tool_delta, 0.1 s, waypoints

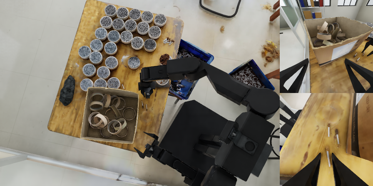R 47 1399 215, 5 82 -57, -100 1 -7, 29. L 5 1276 -66, -79 37 49, 53 1 85, 99. Camera 1413, 0 99 16, 100 0 0

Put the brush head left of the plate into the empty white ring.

R493503501499497499501 L502502499
